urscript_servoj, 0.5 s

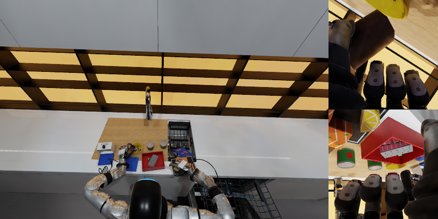R joints 0 -93 14 -18 -1 -33 -3, 242 -124 119, -1 54 -84, -74 -57 -36, 56, tips -10 -61 143, -10 -132 145, 3 -82 91, 19 -84 92, 32 -91 84. L joints -65 74 -93 -10 -39 13 55, 398 172 89, 63 -59 -50, 77 46 44, 36, tips -4 78 139, -3 128 141, 6 89 85, 19 95 84, 32 100 78. Camera -66 -42 963, 71 -1 -71, 1 -100 3
servoj([-0.0062, -1.6222, 0.2398, -0.3063, -0.0091, -0.5711, -0.0500]) # right
rq_move(78) # right
set_thumb([-0.010, -0.061, 0.143]) # right
set_index([-0.010, -0.132, 0.145]) # right
set_middle([0.003, -0.082, 0.091]) # right
set_ring([0.019, -0.084, 0.092]) # right
set_little([0.032, -0.091, 0.084]) # right
servoj([-1.1283, 1.2980, -1.6182, -0.1728, -0.6851, 0.2343, 0.9608]) # left
rq_move(144) # left
set_thumb([-0.004, 0.078, 0.139]) # left
set_index([-0.003, 0.128, 0.141]) # left
set_middle([0.006, 0.089, 0.085]) # left
set_ring([0.019, 0.095, 0.084]) # left
set_little([0.032, 0.100, 0.078]) # left

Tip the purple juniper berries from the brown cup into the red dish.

rq_move(67) # right
set_thumb([-0.010, -0.062, 0.143]) # right
set_index([-0.010, -0.131, 0.145]) # right
set_little([0.032, -0.091, 0.085]) # right
servoj([-1.1895, 1.3675, -1.6987, -0.0878, -0.3288, -0.0682, 0.7173]) # left
rq_move(189) # left
